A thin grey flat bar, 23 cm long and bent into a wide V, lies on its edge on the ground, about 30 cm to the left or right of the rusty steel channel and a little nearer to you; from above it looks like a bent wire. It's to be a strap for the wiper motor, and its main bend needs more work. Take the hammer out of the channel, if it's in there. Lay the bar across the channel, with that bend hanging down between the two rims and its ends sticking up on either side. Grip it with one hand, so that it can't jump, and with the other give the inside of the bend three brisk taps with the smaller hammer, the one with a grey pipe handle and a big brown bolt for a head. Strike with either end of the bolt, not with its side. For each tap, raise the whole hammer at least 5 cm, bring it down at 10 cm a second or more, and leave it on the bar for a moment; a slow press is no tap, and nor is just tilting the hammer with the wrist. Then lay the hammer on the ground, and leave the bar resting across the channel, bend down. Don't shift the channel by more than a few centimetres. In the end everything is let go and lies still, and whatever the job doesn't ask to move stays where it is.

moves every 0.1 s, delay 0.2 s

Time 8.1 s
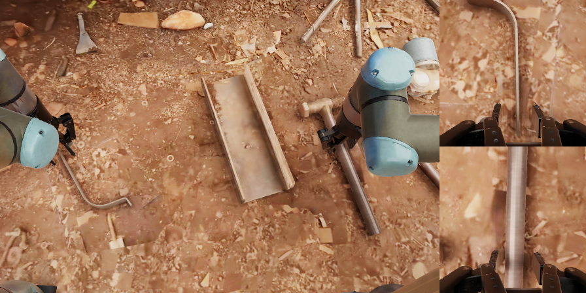C566 R563714344499600501403500475047 L403714338513597479416500445041

R500503500 L500502500
hold
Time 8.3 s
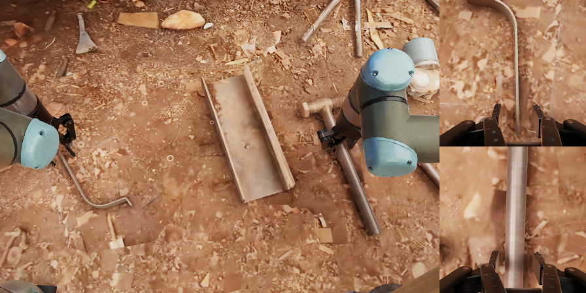C566 R563715344499600501403500475047 L403714338513597479416500445041

hold
hold
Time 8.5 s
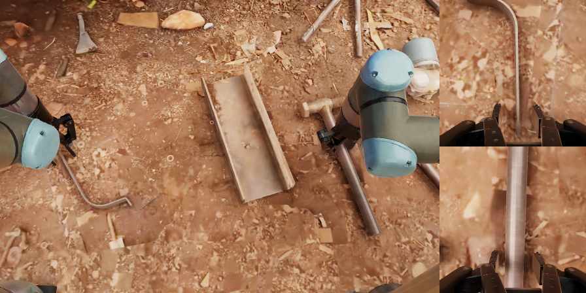C566 R563715344499600501403500475047 L403714338513597479416500445041

hold
R500500500500500500460 L500500500500500500460
R500499500500500500460 L500500500500500500460
